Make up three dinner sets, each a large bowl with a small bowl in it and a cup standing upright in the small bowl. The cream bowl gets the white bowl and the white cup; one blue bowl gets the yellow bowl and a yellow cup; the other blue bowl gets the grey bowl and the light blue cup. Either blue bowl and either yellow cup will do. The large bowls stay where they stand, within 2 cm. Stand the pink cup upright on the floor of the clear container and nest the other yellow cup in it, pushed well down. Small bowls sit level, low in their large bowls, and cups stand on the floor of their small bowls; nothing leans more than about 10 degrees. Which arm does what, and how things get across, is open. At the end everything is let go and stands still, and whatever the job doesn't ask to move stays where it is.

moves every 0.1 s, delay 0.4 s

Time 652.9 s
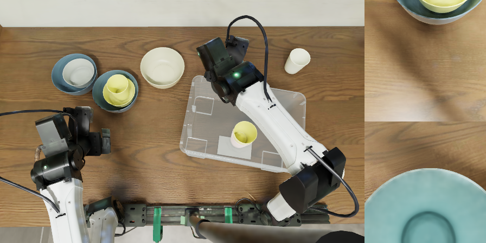C571 R533667352524573564595496470076 L433681306499583556600501500093

R435489448503485503490
R435498451504485504490
R433508455504485505490
R438527458503485503490
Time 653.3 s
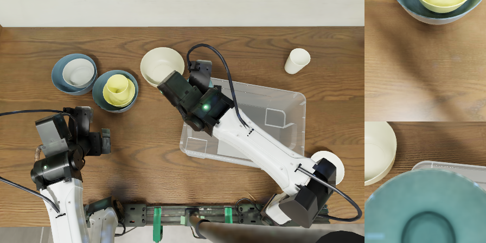C571 R509667334510574567599495491076 L433681306499583556600501500093

R445543459501486501490
R459557466500487498490
R469561472500489498490
R482554480500491498490
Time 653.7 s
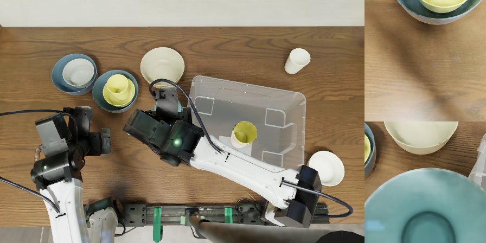C571 R487669318493572569599499510076 L433681306499583556600501500093

R489546485500492497490
R494532489500493497490
R495522491500493498490
R495511492499494498490
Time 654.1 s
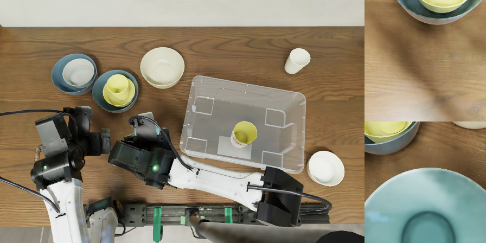C571 R473688309484571569597501522076 L433681306499583556600501500093

R495504492499495498490
R495501492499495499490
R495500493500496499490
R495500493500496499490
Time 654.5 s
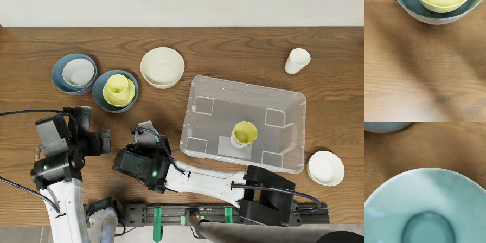C571 R472699307482571568597500526076 L433681306499583556600501500093

R495500493500496499490
R495500493500496499490
R495500493500496499490
R495500493500496500490
R495500493500496500490
R496500494500497499490
R497499495
R497499495
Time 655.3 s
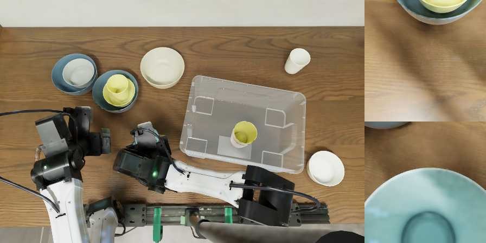C571 R471700307482571568596499527076 L433681306499583556600501500093

R497499495
R497499495
R497499495
R497499495
R497499497
R498499498
hold
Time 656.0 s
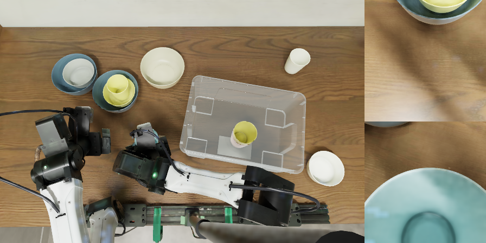C571 R471700306481571568596499528076 L433681306499583556600501500093

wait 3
R499498499
R499498500
R499498500
R498498500
R500503499
R501509498
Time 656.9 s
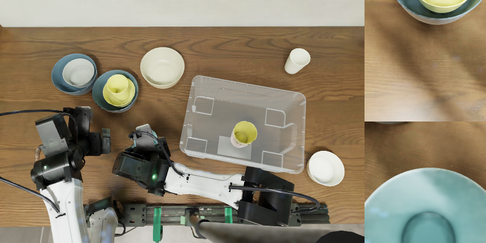C571 R471700305481571567596498530076 L433681306499583556600501500093

R502520498
R503531498
R503533499
R504529499
R503519499
R502512499
R502508499499500500518
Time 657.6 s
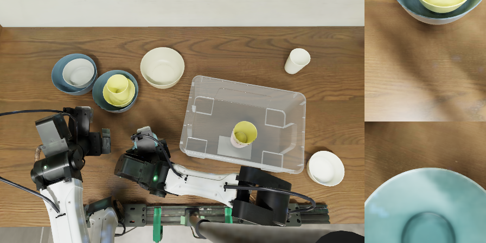C571 R470706305480571568595499530076 L433681306499583556600501500093

R503508499499500499518
R503507499499500499513
R502505499
R502504499
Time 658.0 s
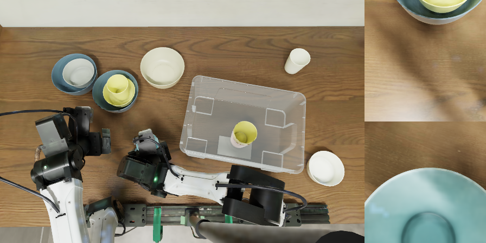C571 R471711305480571568595499530078 L433681306499583556600501500093

R502504499
R501498499
R501492499
R500473500
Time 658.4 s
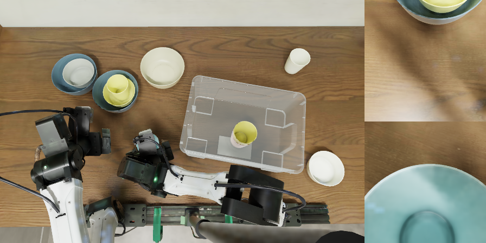C571 R471712305480571568595498530092 L433681306499583556600501500093

R495453501
R497426505501501508500
R502406508502502511500
R521406514502503512460
R537415518501504511460
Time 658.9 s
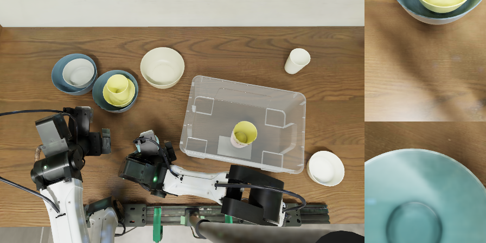C571 R474712304486574566595492530092 L433681306499583556600501500093

R557434523500505509464
R566447523500505508483
R575466518499504505492
R580481515498503503500
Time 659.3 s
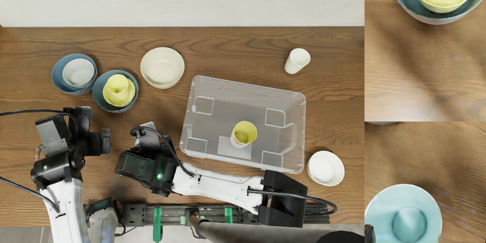C571 R478689304484574566595494529063 L433681306499583556600501500093

R581491512497502502500
R581496509497502502500
R580498504498501502500
R578500500498500502500
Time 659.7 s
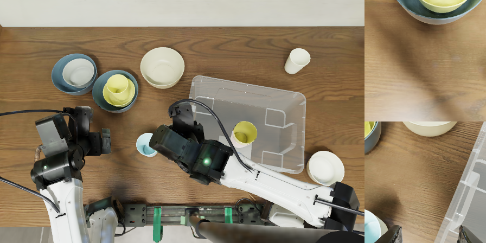C571 R501673312484572567598502521036 L433681306499583556600501500093

R577500495497498502500
R575501492497497503500
R570501487498496503500
R567501483499494503500
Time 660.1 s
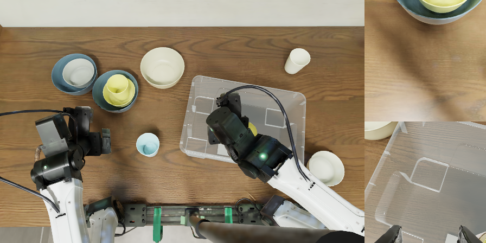C571 R530671317489573567599504512036 L433681306499583556600501500093

R563500479499492504500
R560499477501491504500
R556496476503489504500 L505500500
R555490478506488503500 L510500500499502500500
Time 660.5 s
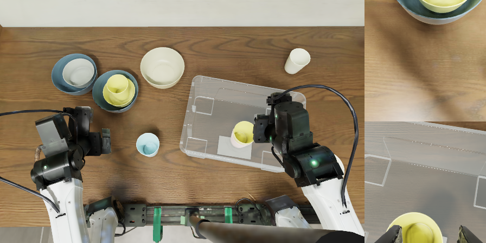C571 R561671315495575566600506501036 L433681306499583556600501500093

R556486479509488502500 L523500498498504500500
R559485479511488499500 L533500496497505500500
R561491477512489497500 L545501494497507500500
R564496476512490494500 L550502493497506501500
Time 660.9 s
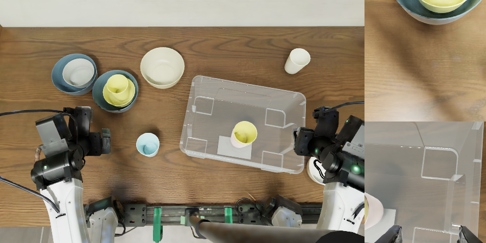C571 R588674304496581559599511491036 L434681306500583556600500500093

R562510475511492493500 L550507493497505501500
R561521473509494493500 L546512493496502502500
R551531477508496493500 L536518495496500502500
R545537480507497493500 L529522498497499502500
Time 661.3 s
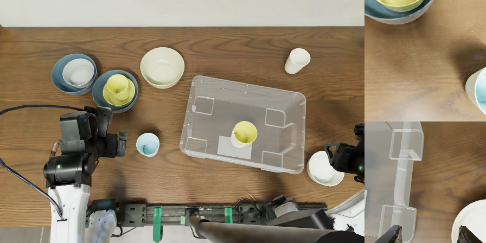C571 R610677293489581558597521490036 L449681305509584553599499485093

R529534488506498495500 L518525499498497503500
R515534493505499498500 L512525499498498503500
R505526497505500500500 L504519500499497502500
R501518499505501501500 L500515501499497502500
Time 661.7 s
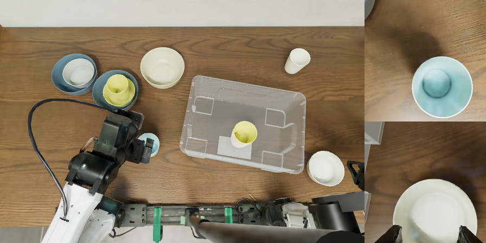C571 R629688283489579560598520493036 L467683302516585550596499472093

R500508500504501500500 L498510501500497502500
R499502501504501500500 L498507500500498502500
R500498501504502500500 L498506500
R500498501504502500500 L498505501
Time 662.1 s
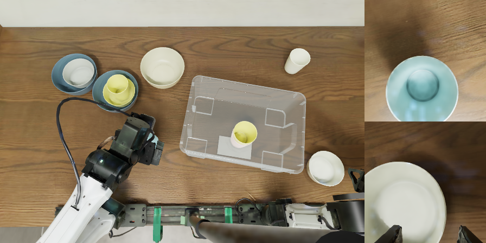C571 R635700280490579561598517495036 L472690302515587547596499471093

R500498501504502500500 L498504501
R499498501504502501500 L498504501
R500498501504502501500 L498504501
R500498501504502501500 L498504501
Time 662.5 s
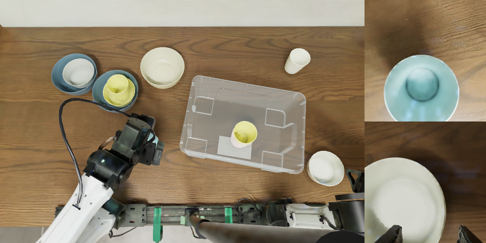C571 R635701280490579561599517495036 L472691302515587547596499472093

R500498501504502500500 L498504501
R500497501504502500500 L497504500
R500498501504502501500 L498503500
R500497501504502501500
R500497501504502501500
R500497501504502500500
R500497501504502500500
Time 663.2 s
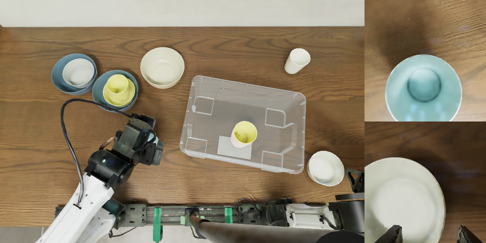C571 R635701280490579561599516495036 L471692302514587547596500473093

R500497501504502501500
R500497501504502501500
R500497501504502500500
R500497501504502500500
R500497501504502501500
R500497501504502501500
R500497501504502500500
R500497501504502500500
R500497501504502501500
R500497501504502501500
R499505506504502500500 L500508501
R499512510504502500500 L500517501
R497527514504503502500 L500533501
R495538519504503504500 L500543502
R492538518504503506500 L499542501
R491532515504503507500 L498537500497500502500
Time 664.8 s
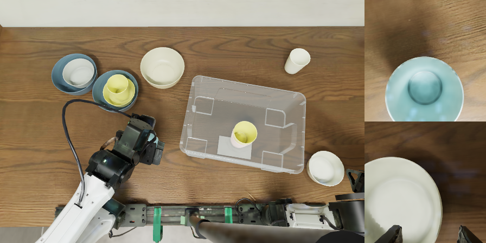C571 R636703280492579561599514495036 L471693302513587548596500473093

R494520511504504506500 L499524501
R495512509504503505500 L498516500
R495504507504503505464 L498507500500500500465
R495500506504502504464 L498503500500500500465
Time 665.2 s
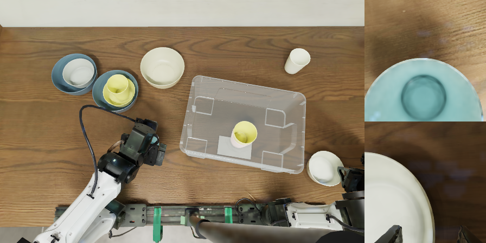C571 R637715284493579561599512496036 L472707304514587548596500473093

R496499505504502503488 L499501500500500500482
R496499504503502502493 L498501500500500500483
R496500504503501502493 L498501500500500500483
R496500504503501502493 L498501500
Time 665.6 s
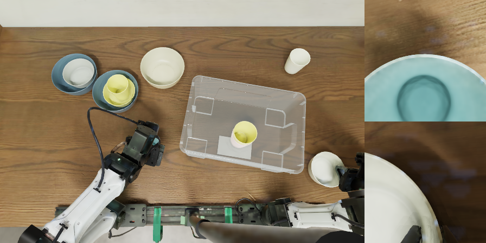C571 R636720286492578562599515494010 L472712304513587547596500473076

R498491505503501502493 L499493501
R500483506503501502493 L500486503
R501458507503501501493 L497464507500498500490
R505435507504501498493 L496442512501496500490
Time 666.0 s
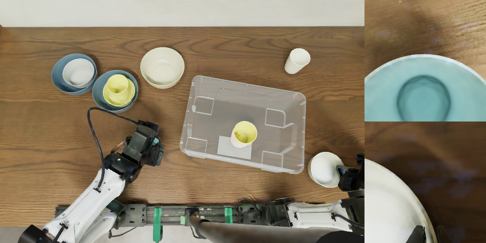C571 R636720286492578562599515494008 L472712304513587548596500473076

R506414513505500494494 L490423528506494497490
R502408519505500492494 L480418539508491496490
R487415530505499494494 L467429545506490497490
R476421537505500496494 L462439548504492498490
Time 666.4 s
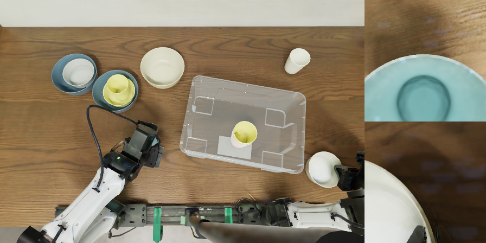C571 R633715286486578561597522494007 L471709302510590542596502473076

R463433544504500498494 L457455550502493499490
R457441548504501499494 L454463552502494499490
R449455551503502502494 L451474553502494498490
R445466552503503503494 L449481554502493498490
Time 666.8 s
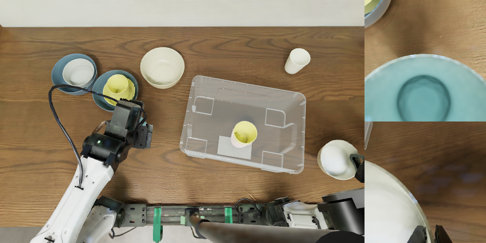C571 R630690292487578561598517499007 L462687313504588547599502488076

R443478553502505504494 L448487555503493498490
R440487551501506506494 L447488557504493499490
R437496547499507507494 L446487558504492499490
R438500544497507508494 L445486559504491499490
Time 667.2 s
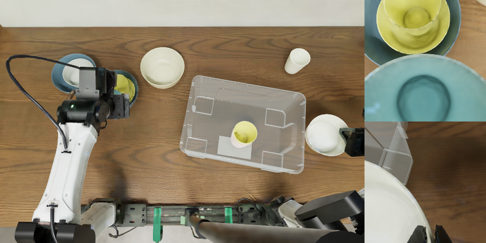C571 R614674309485578561599513508007 L445679331497588547600502503076

R439500542497507507494 L444489558504491499490
R441500543497507506494 L443494555503490499490
R442498545498507504494 L447501549503490499490
R442491548501506503494 L450507544503490499490
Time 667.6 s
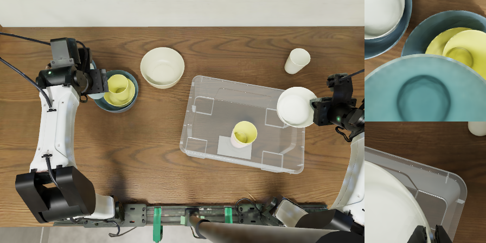C571 R592670329482576562598511515007 L427679349491589545599502516076

R440488548502506503494 L464514529502492499490
R439488547502505503494 L475519518502494499490
R437489546502504503494 L485514509503496500490
R437488546503504503494 L489509504502497500490
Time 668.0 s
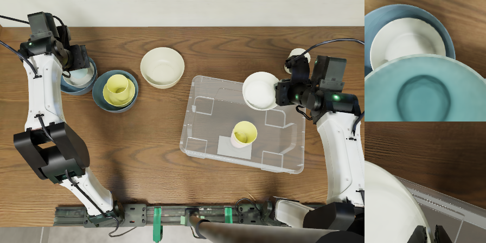C571 R569673343478579558597514518007 L410681368486588545596502527076

R435488544503503503494 L491508497
R433488543503503503494 L491504497
R432492541503502503494 L491502498
R432497540503502503494 L491502498
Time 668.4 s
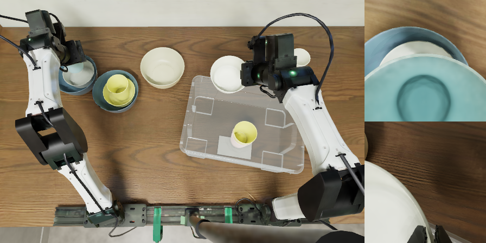C571 R545674358476579556597514521007 L404687375484587546595501531076

R434508537502502503494 L491502498
R435516535502502503494 L491502498
R444527531502501503494 L491502498
R452534527502501503494 L491502498
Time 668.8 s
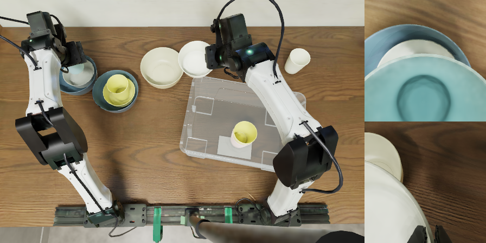C571 R520674372474579556596514525007 L404688375484587546595501531076

R469533520502502503494 L493502498
R480527516502502503494 L495502499
R490516510502502503494
R495510508502502503494
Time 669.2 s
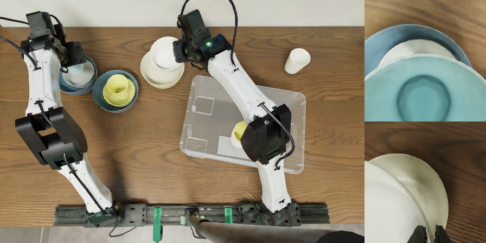C571 R498684382472579555595513529007 L403688375484587546595501532076

R498504505501502503494
R499505501
R500505500
R500505500
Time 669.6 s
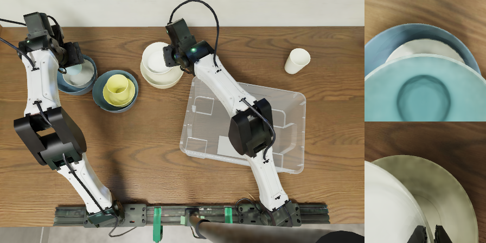C571 R491695386471578556595514529007 L402688374484588545594501533076

R500505500
R499502501
R499502501
R500502501
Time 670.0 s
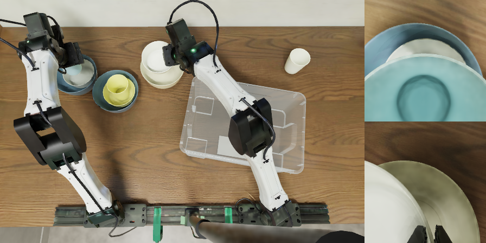C571 R491695386471577557595514529007 L402689374484588545594501533076

R499502501
R500502501
hold
hold
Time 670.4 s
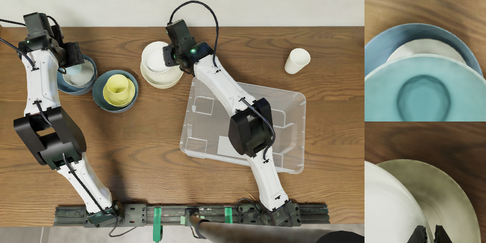C571 R491696386471577556595514529007 L402689374483588545594501533076

hold
R499502501
R500502500
R500502500
R500502500
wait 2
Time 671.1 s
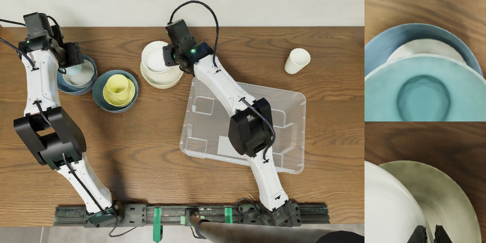C571 R491696387471577557595515528007 L402689374483588545594501533076

hold
hold
hold
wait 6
R500505501501500497494 L500504505
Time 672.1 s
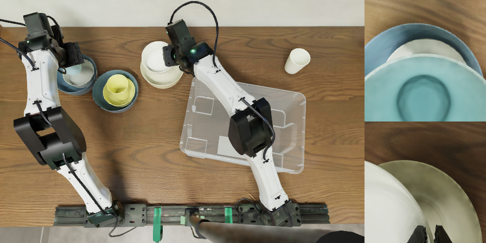C571 R491696387471577557595515528007 L402689374483588545594501533076

R501510502502500495494 L499508510
R501524502502500495494 L499524510
R501536501501500495494 L499533509
R502541499500500495494 L502540502
R502541498500500495494 L504548495497500499490
R502532498501499496494 L505544493496500498490
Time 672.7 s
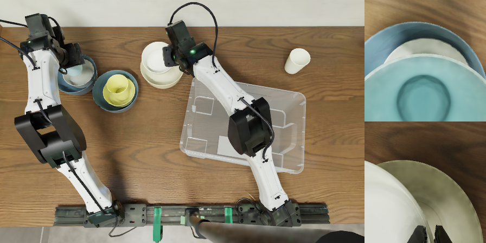C571 R491698387471577557595515527007 L401692376484588545594501533076

R501523498501499496494 L505536494497500499490
R500514499501499497494 L504523496
R500509499501499497494 L504516496
R501506499501499497514 L504510496498500499518
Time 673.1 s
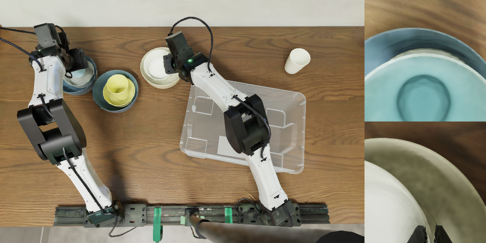C571 R491711387473577557595514527007 L400703378483586548594501533076

R501506498501499496507 L504508496498500499518
R502505498500499496500 L504508496498500499514
R502505498500499496500 L504508496
R501504498500499496500 L504507496
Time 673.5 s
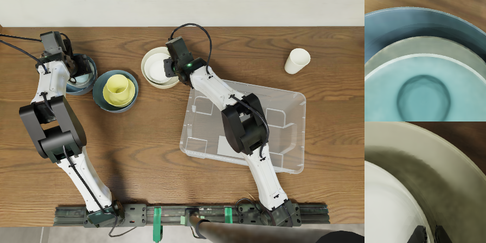C571 R491715387473577558595514527008 L400710378483586547594501533078

R501504498500499496500 L504507496
R501504498500499496500 L504507496
R502500499500499496500 L504503496
R502494499500499496500 L504498496
